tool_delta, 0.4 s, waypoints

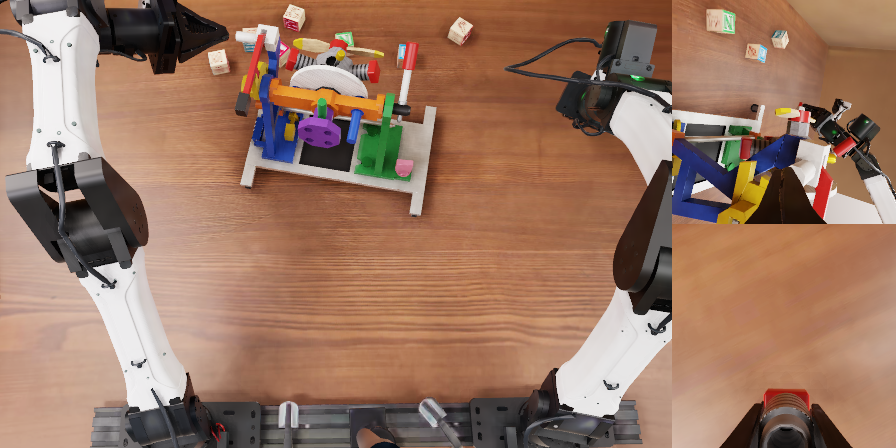R 401 827 459, 22 87 45, 89 1 -45, 23. L -170 667 487, 86 42 30, 39 -91 14, 0. Camera 886, -1 95 30, 100 1 0

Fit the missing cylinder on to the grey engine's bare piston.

R499489474500501500488 L489512483503499490511
